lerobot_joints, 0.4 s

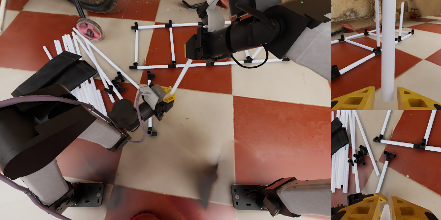R joints 25 97 89 -41 -19 18, 388 -66 234, 42 57 -71, 35 -82 -45, 10. L joints -40 119 32 86 10 0, 328 -9 98, 63 -78 -4, -78 -63 0, 22. Camera 71 -4 558, 39 2 -92, 1 -100 -2
{"right_j1.pos": 25.4, "right_j2.pos": 97.1, "right_j3.pos": 88.9, "right_j4.pos": -41.0, "right_j5.pos": -19.0, "right_j6.pos": 18.5, "right_grip.pos": 11, "left_j1.pos": -40.4, "left_j2.pos": 119.4, "left_j3.pos": 31.6, "left_j4.pos": 85.6, "left_j5.pos": 10.4, "left_j6.pos": -0.1, "left_grip.pos": 23}

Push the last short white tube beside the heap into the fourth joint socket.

{"right_j1.pos": 25.1, "right_j2.pos": 96.8, "right_j3.pos": 88.5, "right_j4.pos": -40.6, "right_j5.pos": -19.0, "right_j6.pos": 18.8, "right_grip.pos": 0, "left_j1.pos": -40.7, "left_j2.pos": 118.9, "left_j3.pos": 31.4, "left_j4.pos": 85.0, "left_j5.pos": 9.6, "left_j6.pos": -0.4, "left_grip.pos": 22}
